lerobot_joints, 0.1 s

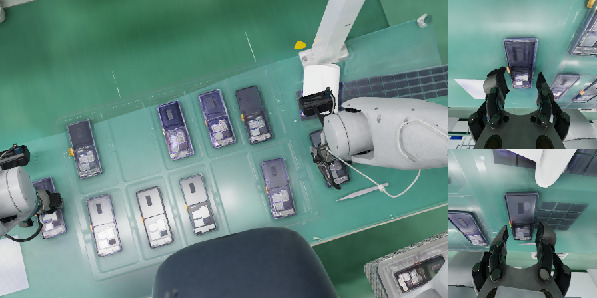R joints 37 -51 -69 -110 50 29 27, 333 -270 25, -1 0 -100, 9 -100 0, 58. L joints -35 -46 74 -102 -53 21 -26, 348 347 26, 0 0 -100, 11 -99 -1, 59. Camera 180 -2 1202, 18 -4 -98, -21 -98 0
{"right_j1.pos": 37.1, "right_j2.pos": -50.7, "right_j3.pos": -68.5, "right_j4.pos": -110.2, "right_j5.pos": 50.4, "right_j6.pos": 28.8, "right_j7.pos": 27.3, "right_grip.pos": 48, "left_j1.pos": -35.4, "left_j2.pos": -45.9, "left_j3.pos": 73.6, "left_j4.pos": -102.3, "left_j5.pos": -53.4, "left_j6.pos": 21.0, "left_j7.pos": -26.5, "left_grip.pos": 49}

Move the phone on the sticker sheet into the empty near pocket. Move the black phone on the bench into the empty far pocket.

{"right_j1.pos": 37.0, "right_j2.pos": -50.7, "right_j3.pos": -68.5, "right_j4.pos": -109.9, "right_j5.pos": 50.2, "right_j6.pos": 28.6, "right_j7.pos": 27.3, "right_grip.pos": 48, "left_j1.pos": -35.2, "left_j2.pos": -45.7, "left_j3.pos": 73.6, "left_j4.pos": -102.2, "left_j5.pos": -53.2, "left_j6.pos": 20.9, "left_j7.pos": -26.4, "left_grip.pos": 48}
